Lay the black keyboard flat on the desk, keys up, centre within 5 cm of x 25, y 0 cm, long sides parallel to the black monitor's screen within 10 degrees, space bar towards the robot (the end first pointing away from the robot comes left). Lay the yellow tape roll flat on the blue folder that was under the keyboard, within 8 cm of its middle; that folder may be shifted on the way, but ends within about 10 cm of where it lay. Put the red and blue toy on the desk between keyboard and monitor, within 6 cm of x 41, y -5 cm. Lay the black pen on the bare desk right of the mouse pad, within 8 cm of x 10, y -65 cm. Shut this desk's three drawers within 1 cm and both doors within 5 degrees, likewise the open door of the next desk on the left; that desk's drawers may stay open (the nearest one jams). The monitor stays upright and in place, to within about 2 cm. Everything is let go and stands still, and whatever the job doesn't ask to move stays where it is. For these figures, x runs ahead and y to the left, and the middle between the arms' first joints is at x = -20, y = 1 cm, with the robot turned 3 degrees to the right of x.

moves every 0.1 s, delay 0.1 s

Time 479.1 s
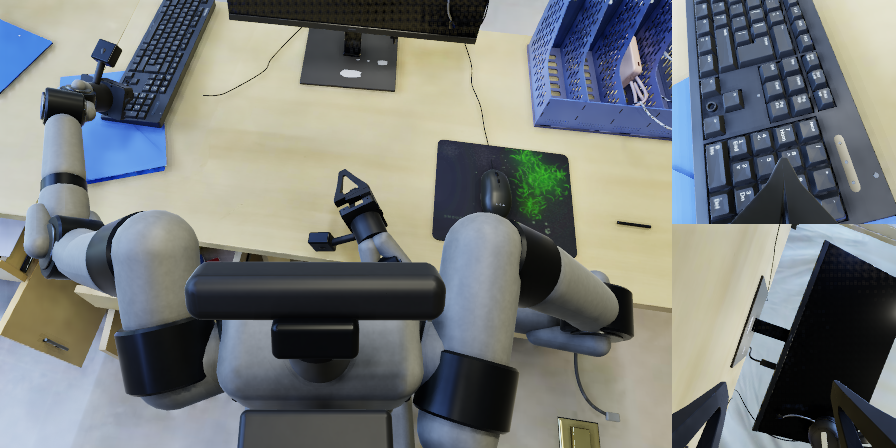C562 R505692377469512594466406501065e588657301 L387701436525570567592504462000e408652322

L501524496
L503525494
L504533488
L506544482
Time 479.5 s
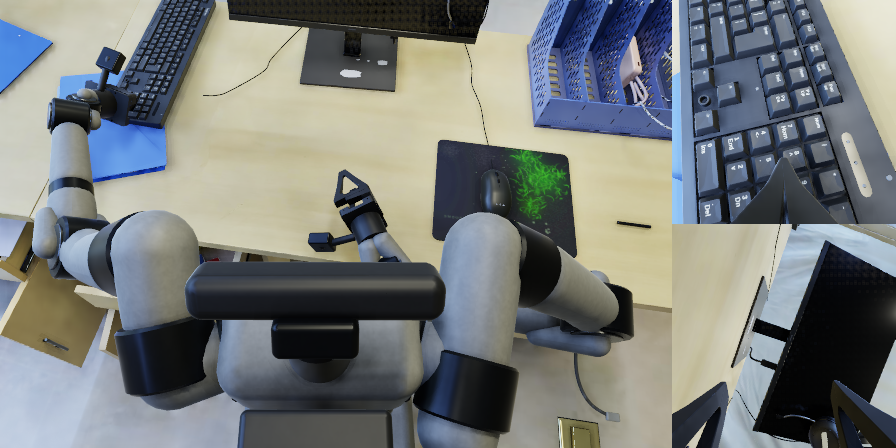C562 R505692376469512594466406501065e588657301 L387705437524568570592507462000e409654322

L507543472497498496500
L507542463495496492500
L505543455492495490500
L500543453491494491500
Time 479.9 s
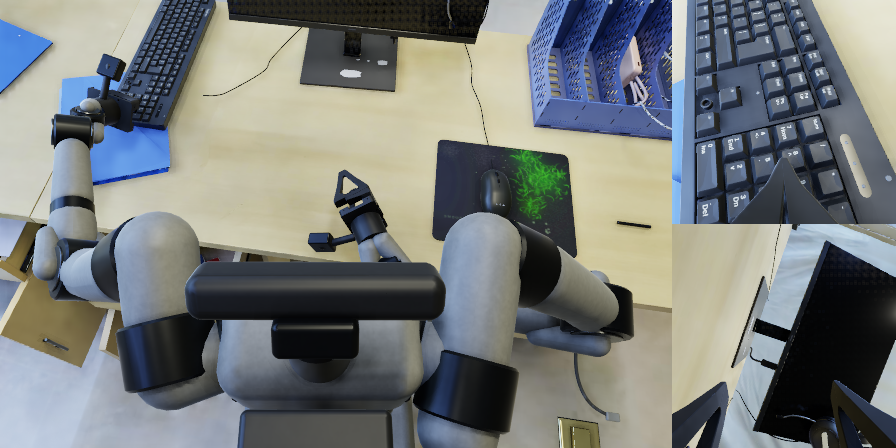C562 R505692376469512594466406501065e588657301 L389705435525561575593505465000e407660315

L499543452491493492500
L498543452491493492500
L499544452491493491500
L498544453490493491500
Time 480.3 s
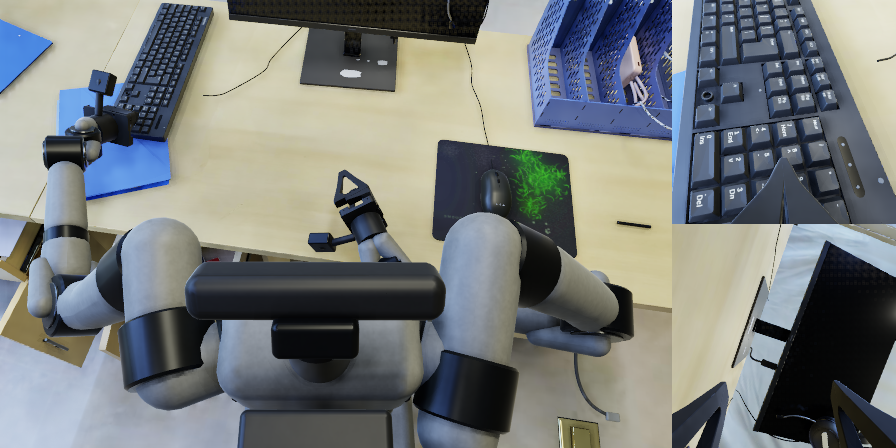C562 R505692376469512594466406501065e588657301 L390704425526556578596495471000e405666305

L500544453490493491500
L500544453490493491500
L500544453491493491500
L501544453491493491500
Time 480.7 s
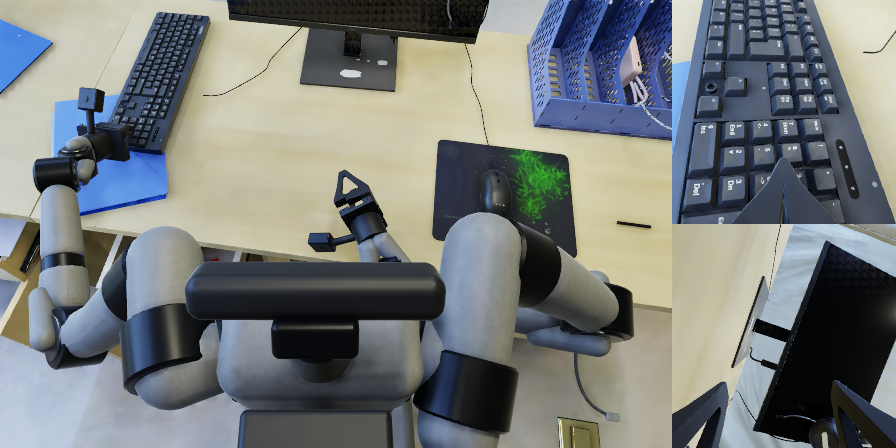C562 R505692376469512594466406501065e588657301 L389704416526553581596485478000e406672295

L502542454490493489500
L502540455490493488500
L498520455492491482500
L495501454493489477500
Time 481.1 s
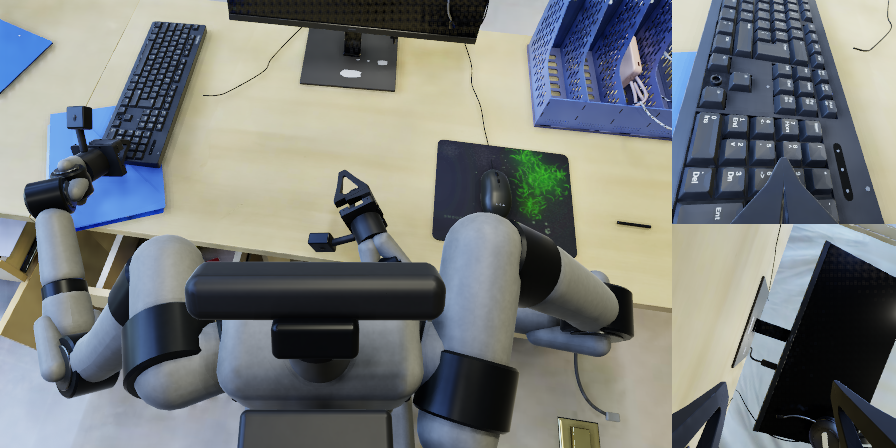C562 R505692376469512594466406501065e588657301 L389704406527549583595472485000e409678287

L488486451497487473500
L483471453503486471500
L475474446507486471540
L471485439509487472540
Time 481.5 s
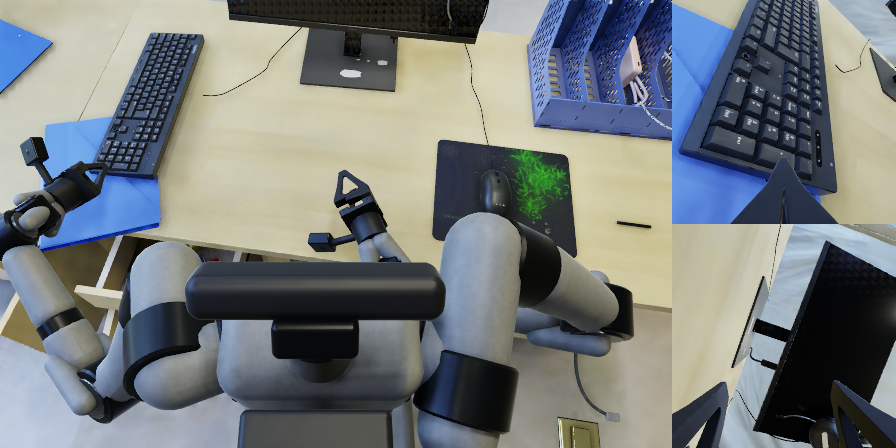C562 R505692376469512594466406501065e588657301 L382696387529539587579438501004e417684280

L467501430509488472540
L464509428508489473521
L464514431508489473508
L465516434509489473500e497494473
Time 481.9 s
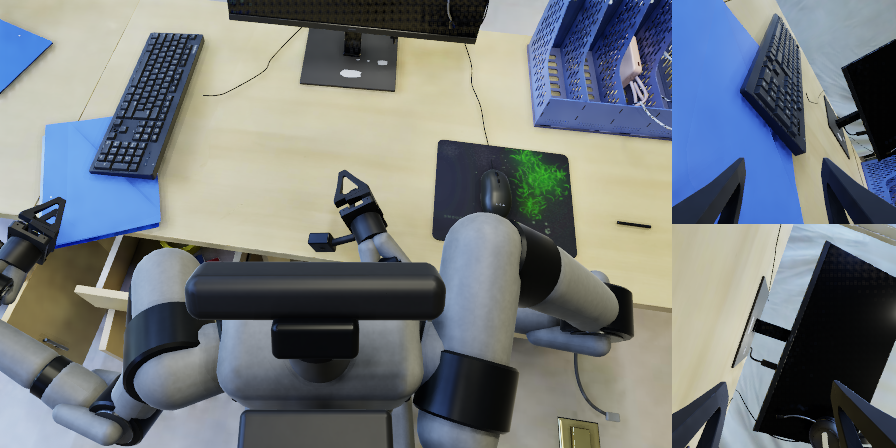C562 R505692376469512594466406501065e588657301 L368694360524516596549413502048e423686272

L475528451506490474500e496495481
L481538464502491476500
L491533483501493481500
L497527494501496486500
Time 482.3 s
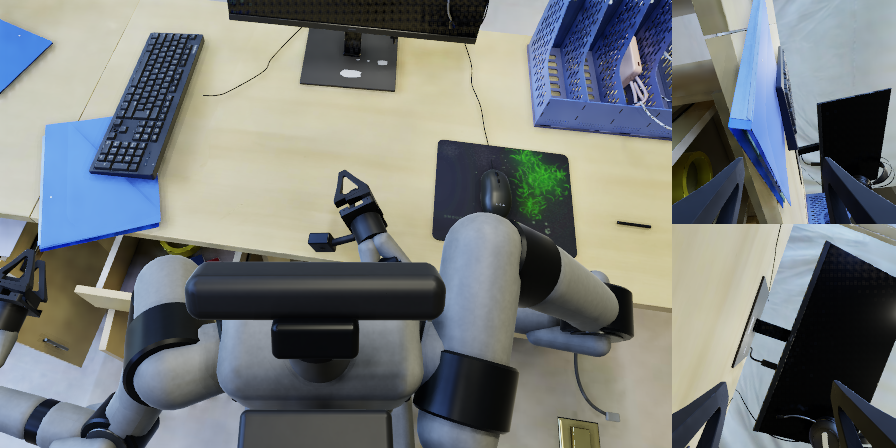C562 R505692376469512594466406501065e588657301 L359707341513502599515401500049e422685267

L499511502502498493500
L499503502
L498497501
L499496501
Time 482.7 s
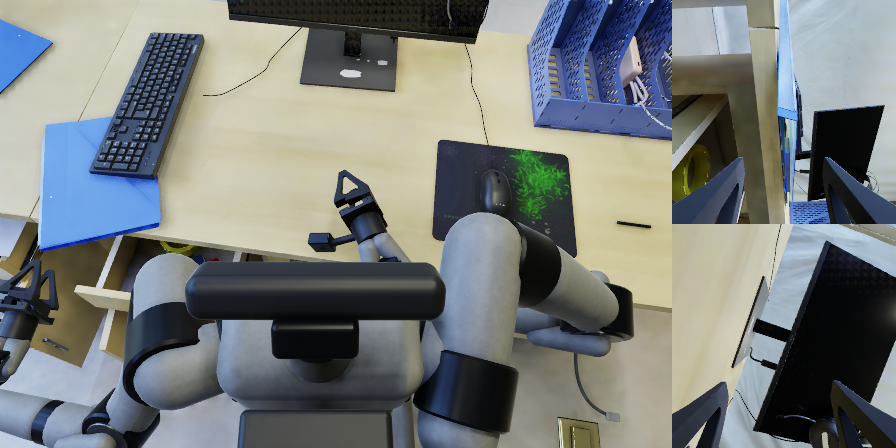C562 R505692376469512594466406501065e588657301 L359712341510500599505400500049e422686268

L499497501
L498497501
L498497501
L499497501
L499497501
L499497501
L498497500
L498497500e498498496
L499497501
hold
L500503498
L500503499
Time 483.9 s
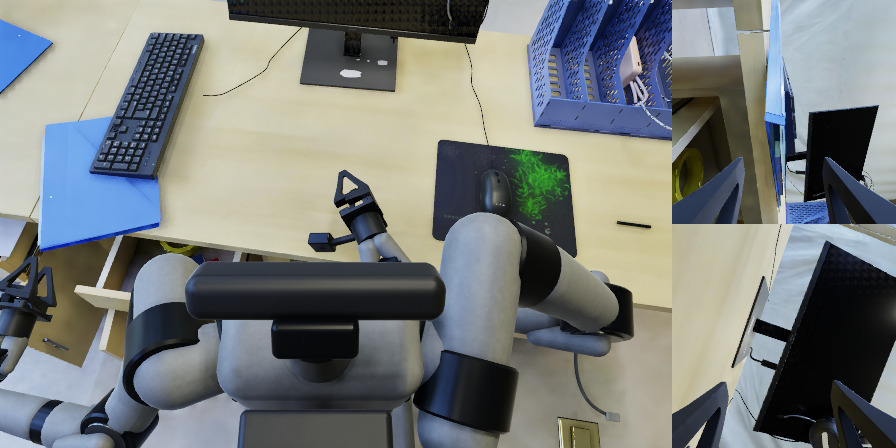C562 R505692376469512594466406501065e588657301 L358710341510499599505400498049e422686269

L500502499
L500502499
L499502499
L502503510499501498500
L505504520499501495500
L505500527500501496500
L504497527
L503499524
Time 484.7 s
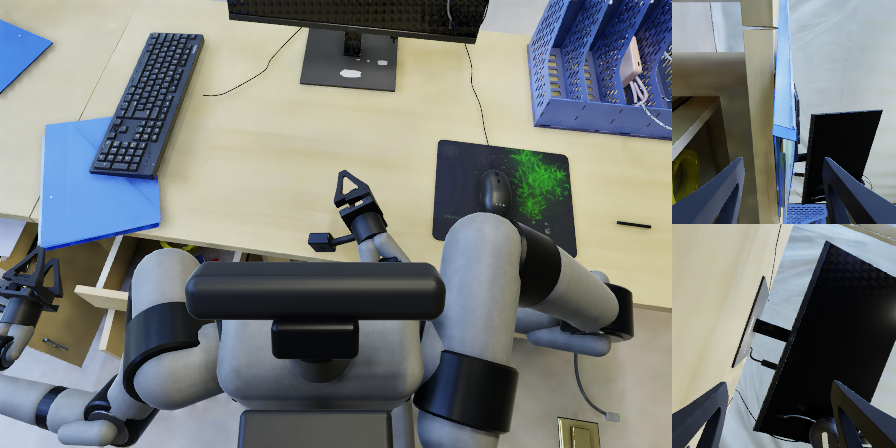C562 R505692376469512594466406501065e588657301 L359711348511500599501400500049e421686273

L503501523e499500507
L503501523e498500504
L501501519
L498499510499499501460
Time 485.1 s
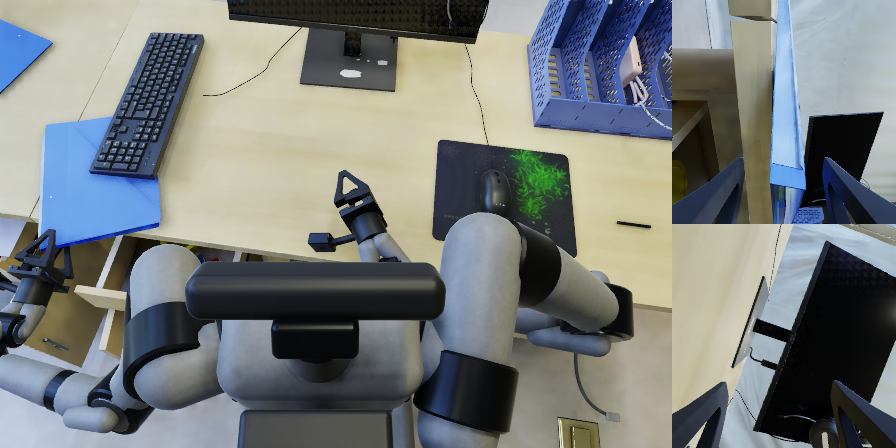C562 R505692376469512594466406501065e588657301 L362712357512499599500400499049e421686277

L498497506500500501460
L499499502500500500464
L499500500500500500484
L499500500500500500488
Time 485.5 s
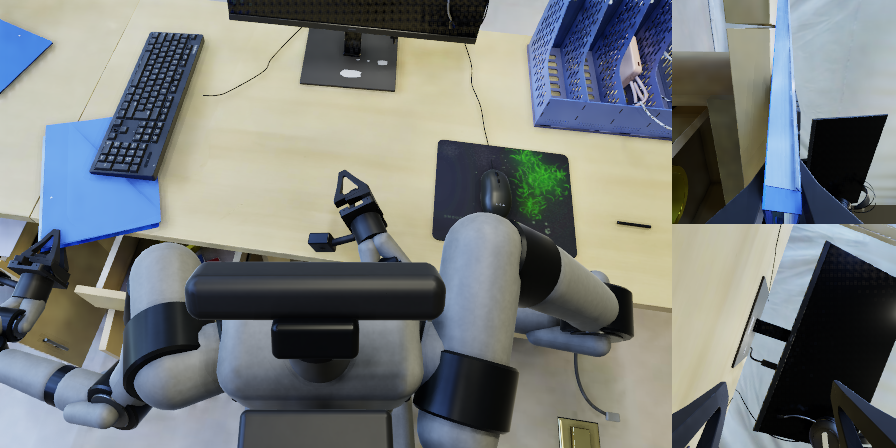C562 R505692376469512594466406501065e588657301 L361712359511500599500400500013e421686278

L499500501500499500488
L499500500500499500488
L499500501
hold
hold
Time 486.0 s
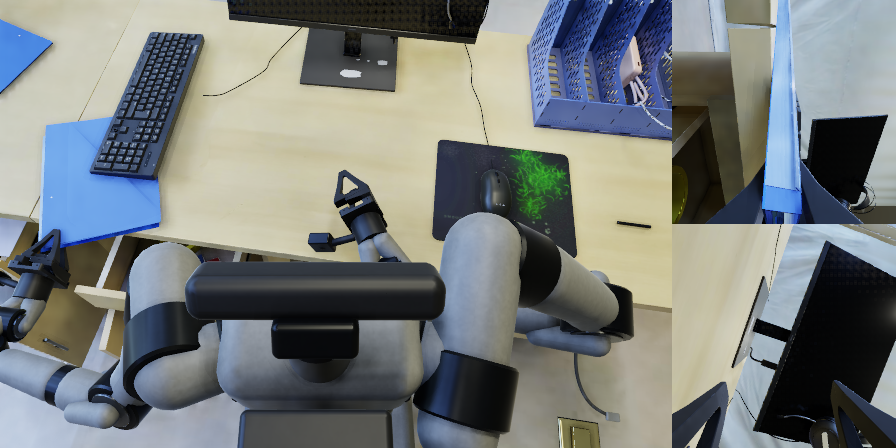C562 R505692376469512594466406501065e588657301 L361712359511500599500400500013e421686279

hold
L499491500499500499490
L499482500498500498490
L501480493498502499490
L503484487500505499490e494497490
L505489480501507499490e487494472
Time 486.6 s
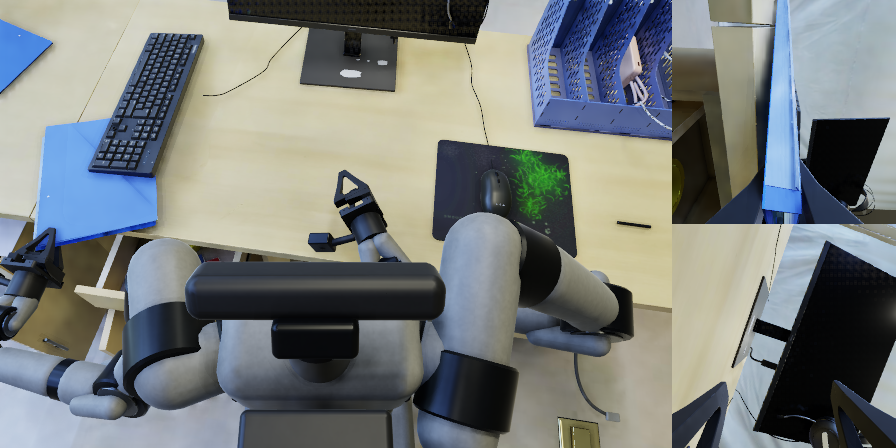C562 R505692376469512594466406501065e588657301 L361708357513504599498400504013e422686281

L503492474501508500490
L502494474501507501490
L503495477501507501490
L503496487501505501490e488489477
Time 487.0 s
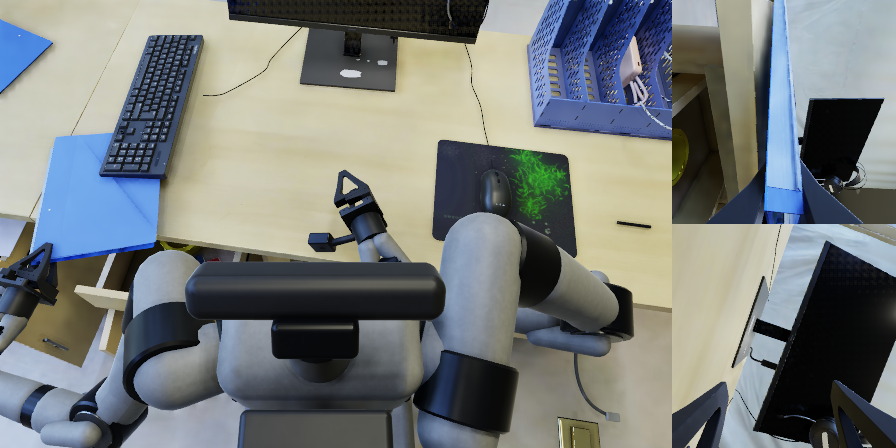C562 R505692376469512594466406501065e588657301 L363707348521504598497400504013e417683270

L502496496e493493487
L500495501
L500495501
L500495501
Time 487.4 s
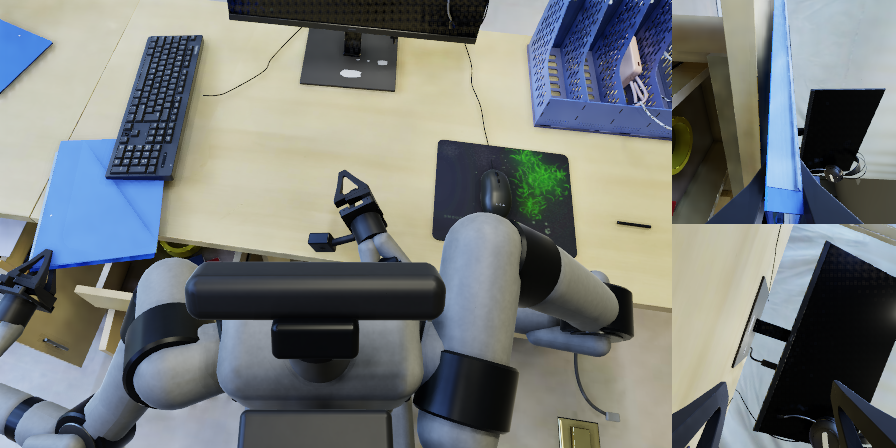C562 R505692376469512594466406501065e588658302 L364707345525504597498400505013e415681265

L500495501
L500495501
L500494502
L500494502
L500495501
L500495501
L500494502
L500495502
L500496501
R487499501499500503500 L500493500506501501490
R474499501499500505500 L500491501512501501490
R465498501498500507500 L501488501515501502490
R465498501498500507500 L501486501516501502490
R465497502499500507500 L511482504514504501490e495494489
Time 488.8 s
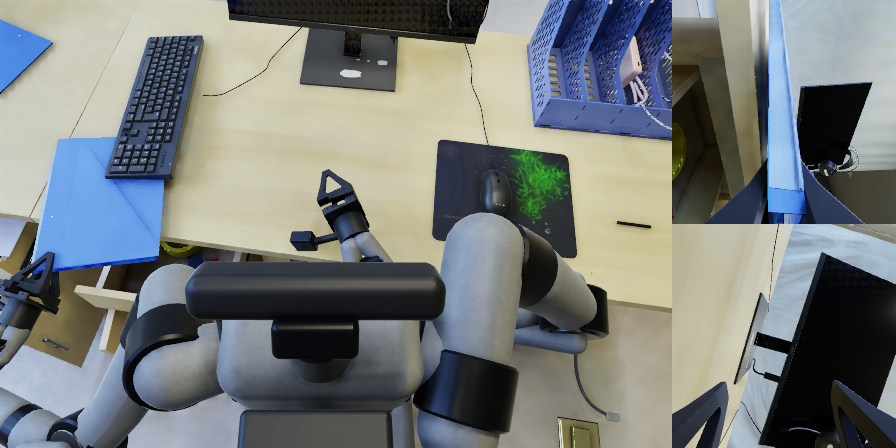C562 R495692377468513594472404503065e582664304 L365708345525494597499400494013e414680261

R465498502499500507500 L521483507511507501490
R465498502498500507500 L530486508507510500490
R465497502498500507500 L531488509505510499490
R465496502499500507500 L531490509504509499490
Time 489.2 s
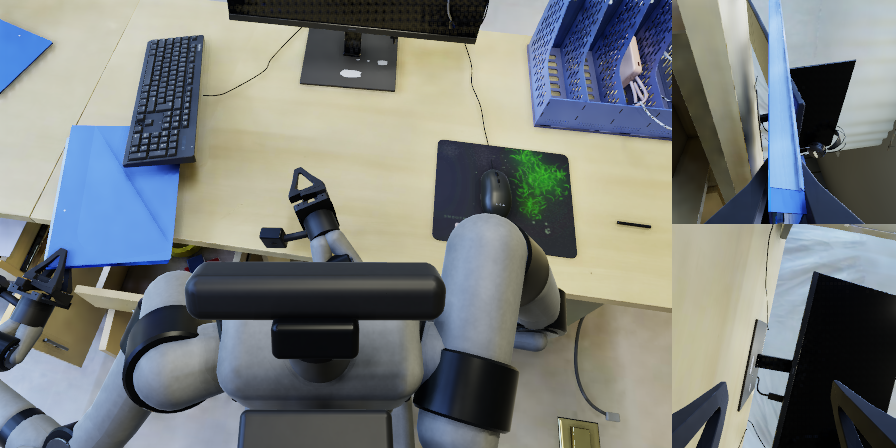C562 R481692377466512593481402506065e572672306 L373706346533486593499401485013e414679258

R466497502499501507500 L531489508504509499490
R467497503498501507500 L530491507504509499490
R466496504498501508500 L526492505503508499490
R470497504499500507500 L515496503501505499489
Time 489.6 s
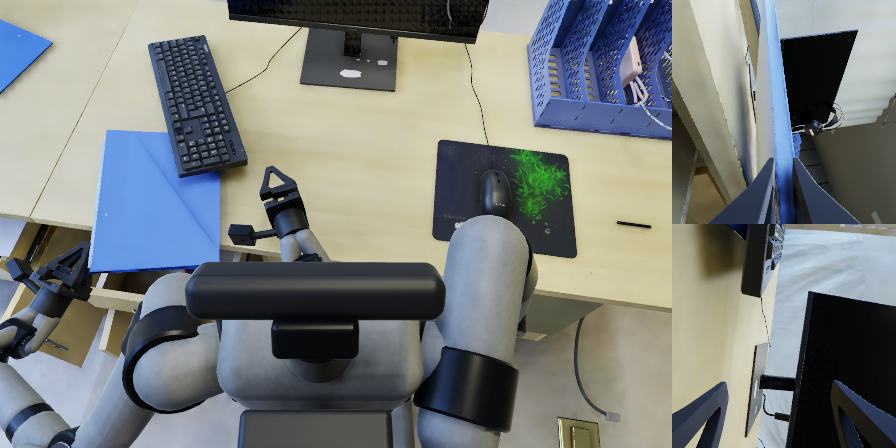C562 R467691378465511593490401508065e560679308 L384703349544483588498402482006e415679256

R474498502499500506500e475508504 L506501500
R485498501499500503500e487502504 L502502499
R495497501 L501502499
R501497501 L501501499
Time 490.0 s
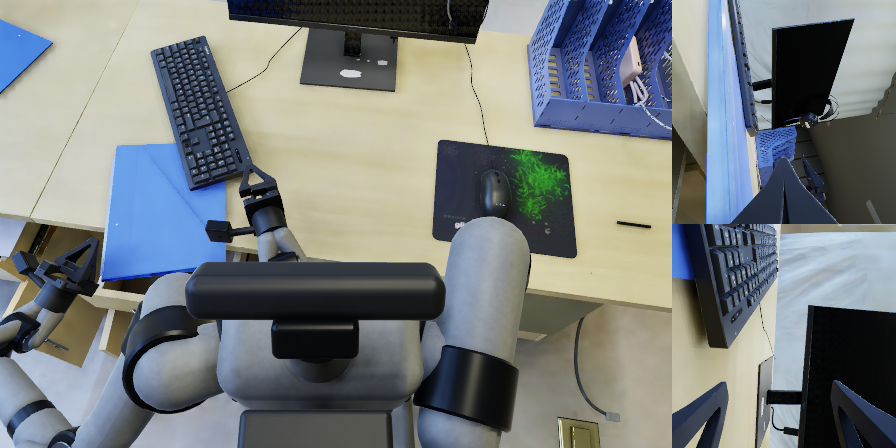C562 R459691378464511593496401511065e552682308 L386702350546482587497402481000e415679256

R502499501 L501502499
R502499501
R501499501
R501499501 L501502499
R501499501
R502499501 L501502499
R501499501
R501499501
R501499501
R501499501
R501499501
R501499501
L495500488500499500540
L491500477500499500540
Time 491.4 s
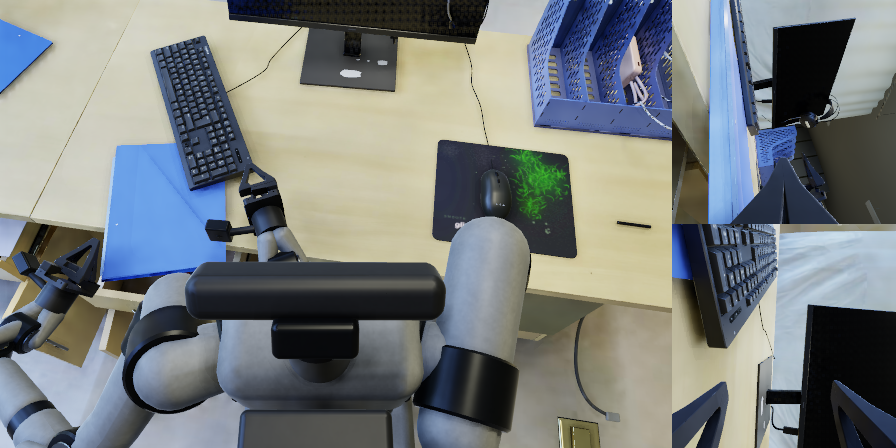C562 R459691378465511593496401511065e552682308 L386702350546482587496402481004e415679255

L489503465497495500540
L490505462495493500521
L496508462494490499508
L502511464493489499500e538514482
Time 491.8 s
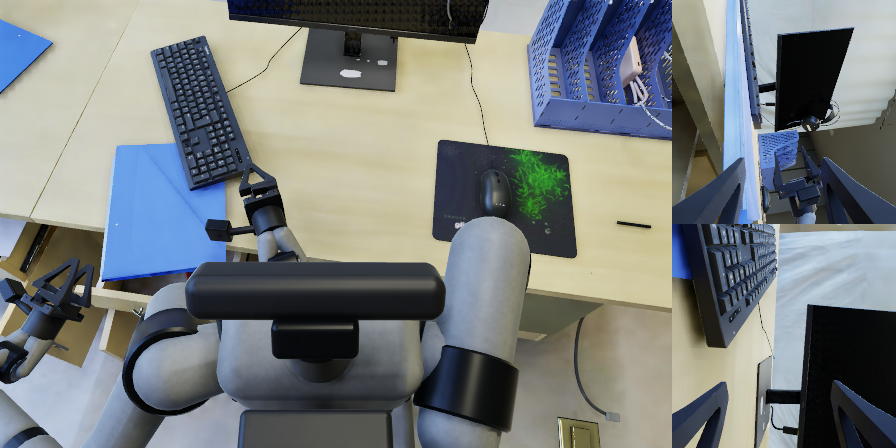C562 R459691378465511593496401511065e552682308 L383704337540486590497401486048e419678249

L513512473494489500500e548520489
L521516482493489501500
L523514489494491501500
L517509490496492502500
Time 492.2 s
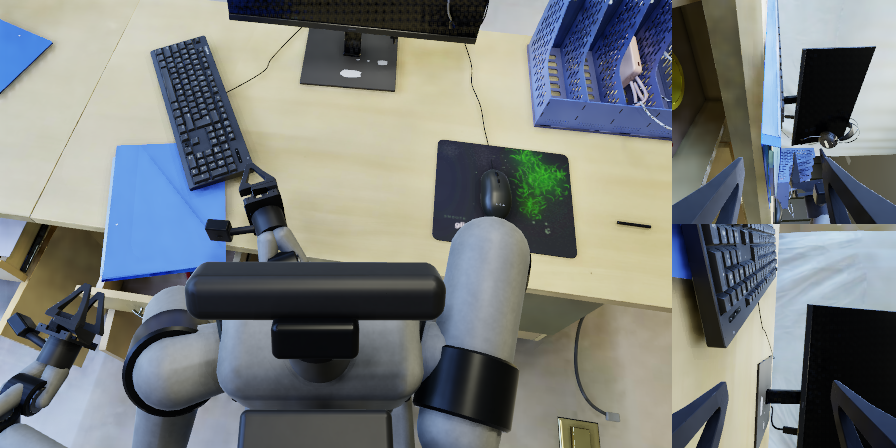C562 R459691378465511593496401510065e552682308 L388710327528496596499400497049e435684244

L509504495498496502500
L502500498
L498498500
L498498500
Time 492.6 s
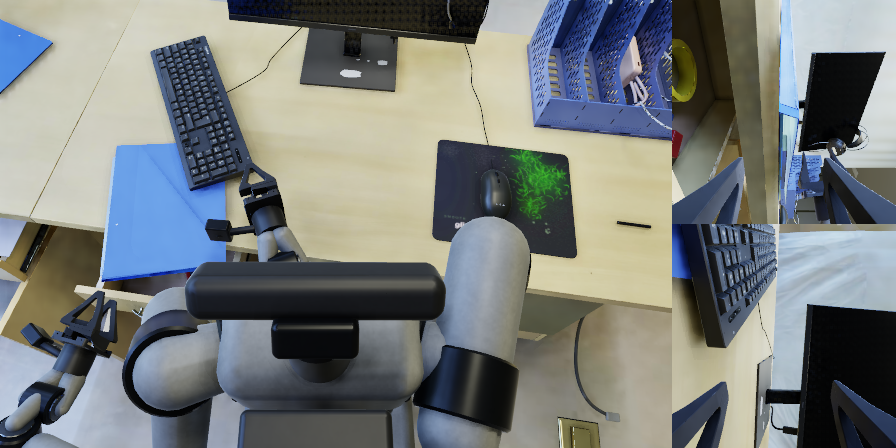C562 R459691378465511593496401510065e552682308 L392713325524500597499400500049e443686243

L498497500
L498498501
L498498501
L498498501
L498498501
L498498501
L498498501
L498498501
L498498500
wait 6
L503498511
L506497522
L507496527
L507497526
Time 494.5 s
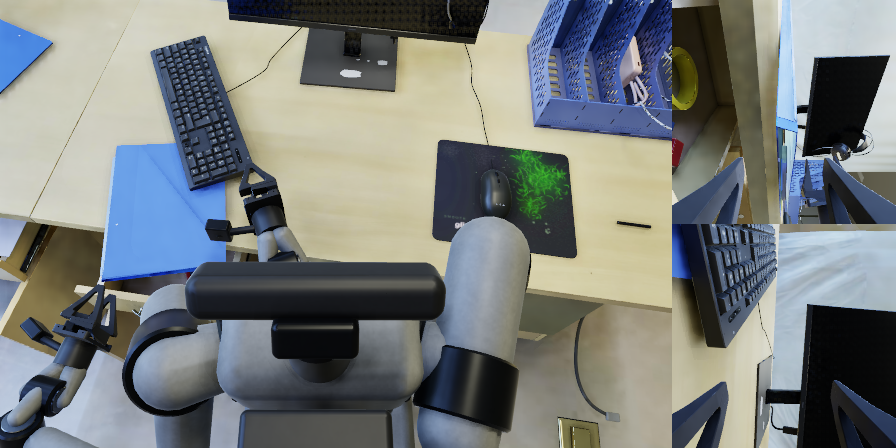C562 R459691378465511593496401510065e552682308 L392712330522501597501400501049e445688246

L509501524
L509500524
L507499523e501504507
L507499522e499502504
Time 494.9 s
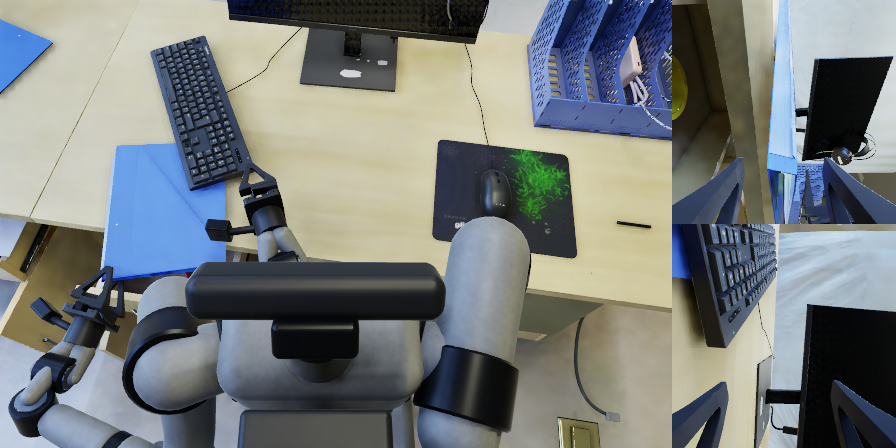C562 R459691378465511593496401510065e552682308 L394711338523500597501400500049e446691252

L505501513500500499460
L502501504499500500460
L502500502500500500464
L502500502500500499484
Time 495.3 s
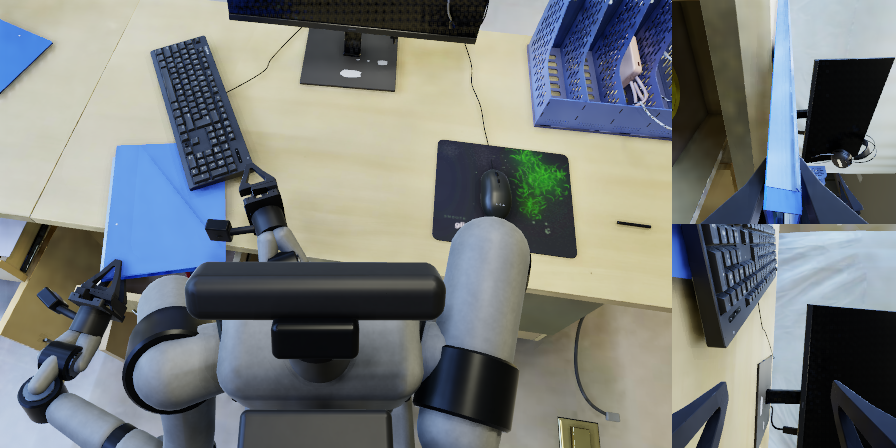C562 R459691378465511593496401510065e552682308 L396711342523501597501400500014e446691253

L502500502501500499488
L501500502501501499488
L501500502501501500488
L502499502
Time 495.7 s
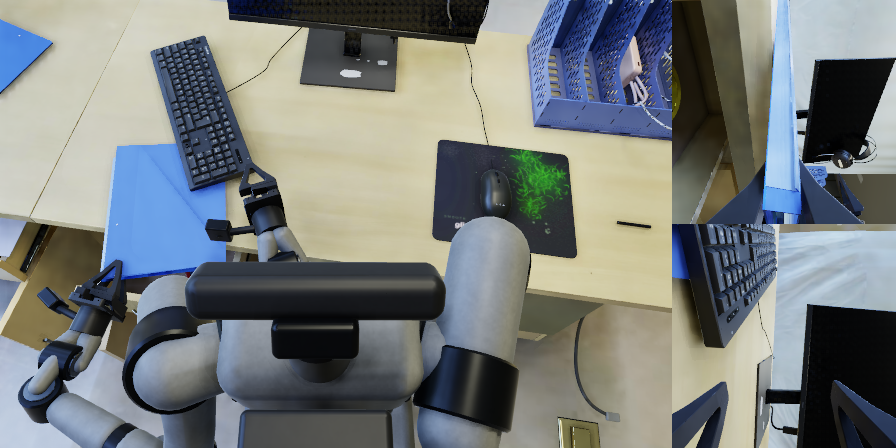C562 R459691378465511593496401510065e552682308 L396712342523501597501400501013e446692253

L502499502
L502500502
L502500502
L502500502
L502500501
L502500501
L502500502
L502500502
L502500501
L502500501
L502500502
L502500502
R510500500500499500500 L502491501505500499490
R519500500 L501482501511500499490
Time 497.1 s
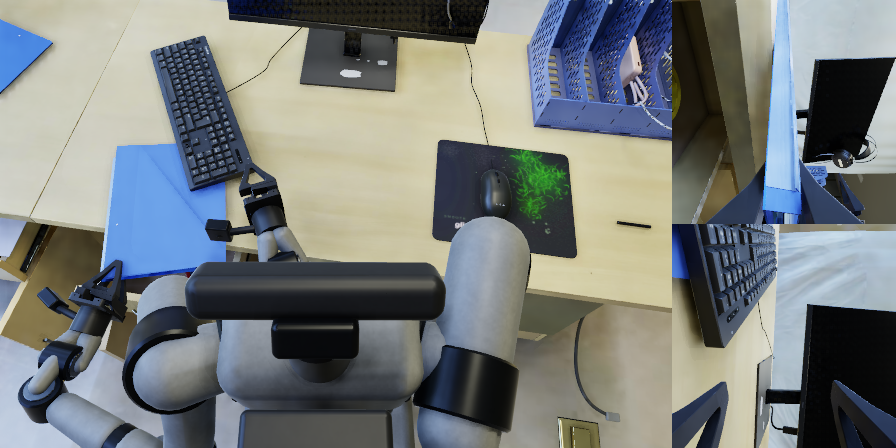C562 R459691378465511593496401510065e553682308 L396712342523500597501400500013e446691253

R516501501 L503474503515502500490
R505502500 L505472504516503500490
L512476511512507499490
R498499499 L519484516508511498490
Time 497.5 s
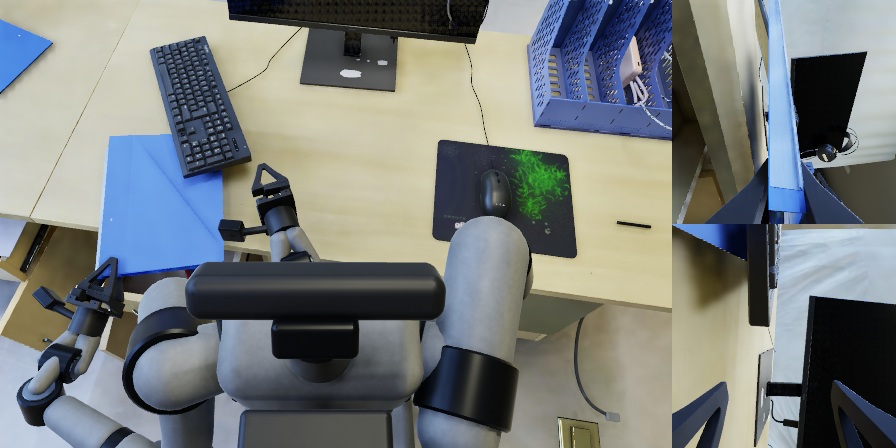C562 R464692379465512593495401511065e557681308 L396706342524488596502401487014e445691251

R498499499 L514491513504509499490
R498499499 L507488508505505499490
R498499499 L502488505505501499490
R498499499 L502489504505501498490
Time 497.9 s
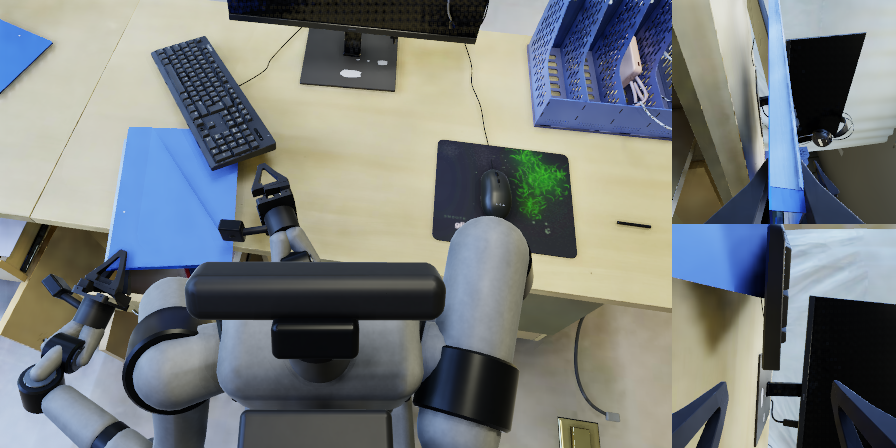C562 R464692379465512593495401511065e557681308 L400706345531487594501401486014e442690252

L502489504505501498490
L502489504505501499490
L502489504505501499490
L502489504505501498490
L502489504505501498490
